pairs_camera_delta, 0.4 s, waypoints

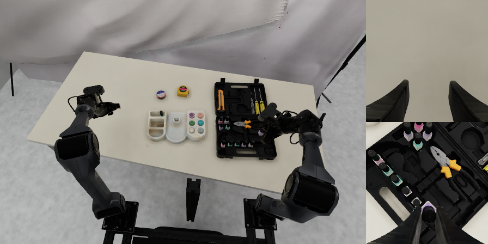R 338 30 889, -23 13 96, 72 -65 26, 14. L -358 -41 994, -8 17 98, 97 -22 11, 39. Camera 962, -2 -51 -86

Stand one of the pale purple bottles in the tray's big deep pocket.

R: position x=-165 y=-28 z=+26 rotation rx=-1.0 ry=-1.2 rz=+2.3 grip=-14 | L: rotation rx=+0.0 ry=-0.1 rz=+0.1 grip=+1
